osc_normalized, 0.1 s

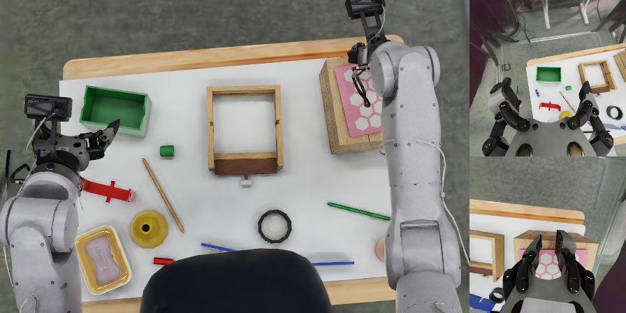R 599 -309 130, 49 6 -87, 12 -99 0, 26. L 456 244 285, 79 -13 -59, -15 -99 1, 121. Camera 186 -9 1345, 17 -1 -99, -8 -100 0

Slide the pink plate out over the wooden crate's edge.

[0.002, 0.003, -0.004, 0.000, 0.000, 0.000, 0.56, 0.000, 0.000, 0.000, 0.000, 0.000, 0.000, -1.00]
